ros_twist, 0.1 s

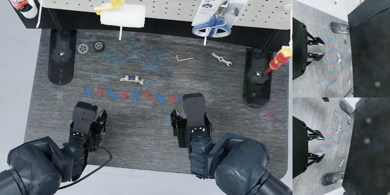R 503 -70 119, 63 13 -77, 21 -98 1, 49. L 487 173 85, 69 -11 -71, -16 -99 0, 26. Camera 258 17 1245, 24 2 -97, 9 -100 0

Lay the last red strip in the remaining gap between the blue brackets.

finished: true
